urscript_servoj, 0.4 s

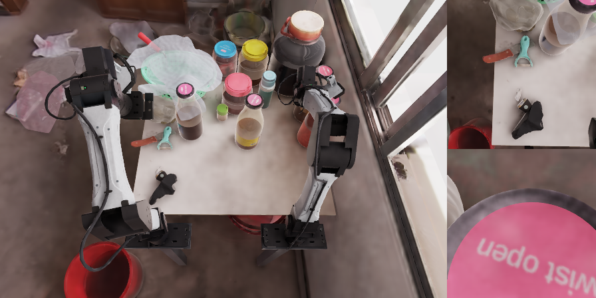R joints -4 111 80 -31 42 48, 441 -364 227, 30 -69 -66, -90 -44 5, 98. L joints 13 76 99 -84 6 11, 275 268 428, 49 1 -87, 2 -100 0, 98. Camera -175 32 1038, 48 -2 -88, 0 -100 2
servoj([-0.0701, 1.9410, 1.4005, -0.5418, 0.7288, 0.8324]) # right
rq_move(1) # right
servoj([0.2268, 1.3340, 1.7283, -1.4609, 0.0981, 0.1863]) # left
rq_move(0) # left

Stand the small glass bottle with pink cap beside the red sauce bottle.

servoj([0.1853, 1.6275, 1.2734, -0.6872, 0.7592, 0.8502]) # right
